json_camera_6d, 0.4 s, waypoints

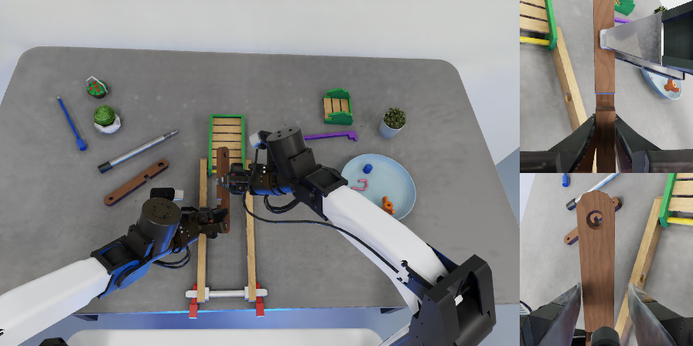R -64 18 755, -76 5 65, 65 5 76, 36. L -80 81 749, 61 -24 76, 77 -4 -63, 14. Camera 842, 8 -48 -88
{"right": {"position": [-0.064, 0.018, 0.755], "rotation": [-0.005, -0.998, 0.070, 0.650, 0.050, 0.758], "gripper": 0.036}, "left": {"position": [-0.080, 0.081, 0.749], "rotation": [-0.185, -0.969, -0.162, 0.773, -0.042, -0.633], "gripper": 0.014}}

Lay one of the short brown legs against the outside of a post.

{"right": {"position": [-0.042, 0.015, 0.735], "rotation": [-0.001, -0.998, 0.064, 0.648, 0.049, 0.760], "gripper": 0.036}, "left": {"position": [-0.077, 0.083, 0.747], "rotation": [-0.175, -0.973, -0.150, 0.760, -0.037, -0.649], "gripper": 0.000}}
